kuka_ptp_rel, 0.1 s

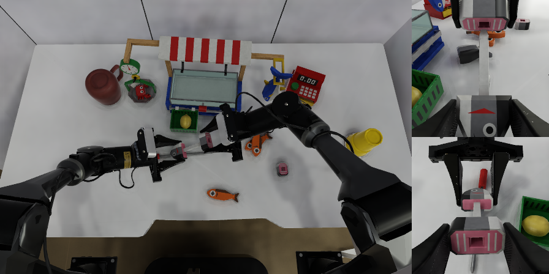R joints 19 112 -78 60 64 -112, 327 -7 113, -13 80 -59, 98 19 4, 46. L joints -8 108 -44 85 -58 -30, 314 72 57, 19 -90 -40, -98 -19 -3, 46. Camera 127 2 757, 31 -1 -95, -2 -100 0

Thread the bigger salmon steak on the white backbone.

R: PTP_REL {A1 0.21, A2 0.16, A3 0.08, A4 0.15, A5 -0.30, A6 -0.12}
R: GRIP(39.9)
L: PTP_REL {A1 0.00, A2 0.08, A3 -0.01, A4 0.18, A5 0.03, A6 0.07}
L: GRIP(35.3)
